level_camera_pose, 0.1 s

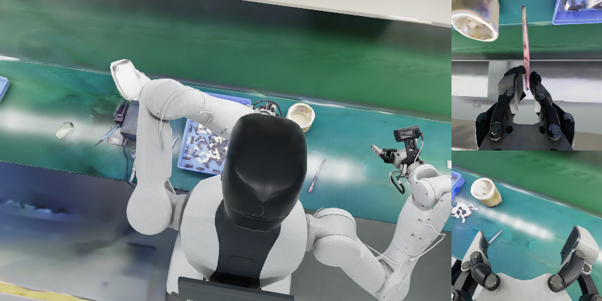R 548 1148 373, -18 58 79, 98 1 22, 120. L 148 1204 515, 20 76 62, -96 4 26, 6. Camera 1428, 0 96 29, 100 0 0
R637787343482558579598501522120 L537801379520576562404504526006

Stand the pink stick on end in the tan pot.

L546801381539569561414502551000
